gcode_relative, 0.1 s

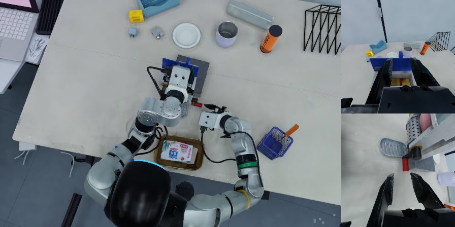R 349 -90 52, 38 67 -64, 86 -1 51, 35. L 388 2 277, 95 -1 -30, -1 -100 0, 35. Camera -1 -63 1130, 27 8 -96, 26 -96 0

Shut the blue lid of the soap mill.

T1 G91 G1 X0.3 Y0.0 Z-0.3 A0.0 B0.0 C0.0 S36.3
T2 G91 G1 X0.0 Y0.0 Z0.0 A0.0 B0.0 C0.0 S34.9
